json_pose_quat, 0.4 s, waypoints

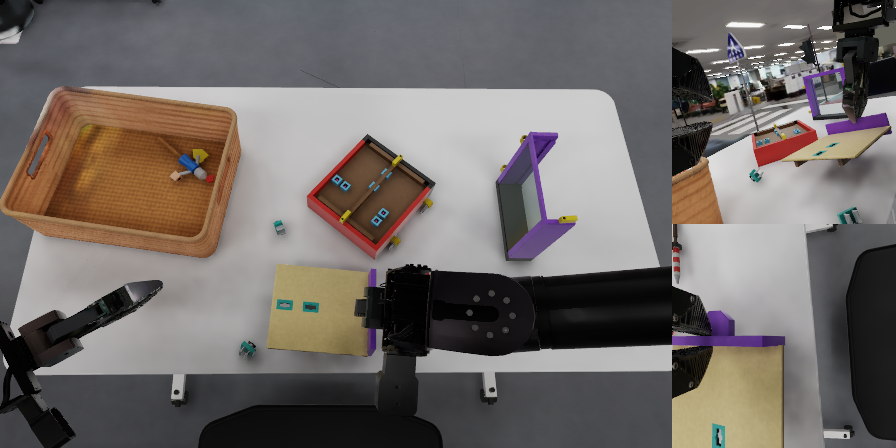R 327 -80 79, 22 9 -97, 4 99 10, 9. L 328 246 191, 59 -79 -19, 9 29 -95, 20. Camera 146 -6 872, 39 -1 -92, 2 -100 2
{"right": {"position": [0.327, -0.080, 0.079], "rotation": [0.107, 0.027, 0.993, 0.049], "gripper": 0.009}, "left": {"position": [0.328, 0.246, 0.191], "rotation": [0.276, -0.151, 0.755, -0.575], "gripper": 0.020}}

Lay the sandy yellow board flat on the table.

{"right": {"position": [0.321, -0.093, 0.069], "rotation": [0.144, 0.005, 0.989, 0.026], "gripper": 0.000}, "left": {"rotation": [0.276, -0.151, 0.756, -0.574]}}
